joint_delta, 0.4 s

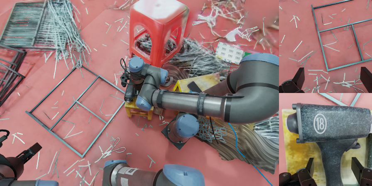R joints -65 -77 -132 -63 91 -17, 357 -249 321, -5 0 -100, 65 -76 -3, 63. L joints -46 -53 -112 -84 71 41, 371 326 615, 47 1 -88, -3 -100 -2, 88. Camera 73 19 1208, 29 -27 -92, -69 -72 0

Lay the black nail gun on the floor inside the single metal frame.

R500475472553500501501
